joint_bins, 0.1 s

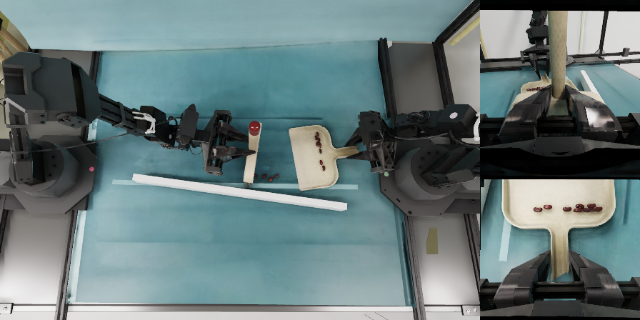R joints -51 -21 80 65 30 -117, 68 -298 19, -7 53 -84, 99 13 0, 25. L joints 15 30 40 24 -79 -7, 49 -29 112, -15 -98 13, -99 15 -1, 18. Camera -162 14 795, 25 -2 -97, 1 -100 3

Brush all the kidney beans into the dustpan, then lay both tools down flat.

129 128 128 130 127 127 0 120 132 122 109 130 134 0
